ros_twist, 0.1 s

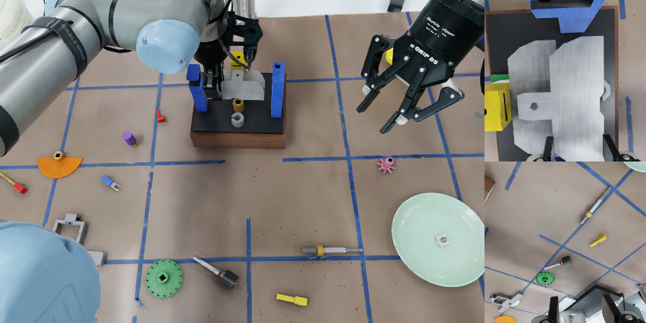R 455 -202 351, -35 42 -84, -80 -60 2, 43. L 659 54 161, 0 -1 -100, -100 7 0, 48. Camera 177 -28 802, 42 4 -91, -1 -100 -5

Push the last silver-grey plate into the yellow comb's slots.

right_twist: {linear: {x: 0.000, y: 0.000, z: 0.000}, angular: {x: 0.00, y: 0.00, z: 0.00}}
right_gripper: {position: 0.043}
left_twist: {linear: {x: 0.000, y: 0.000, z: 0.000}, angular: {x: 0.00, y: 0.00, z: 0.00}}
left_gripper: {position: 0.037}
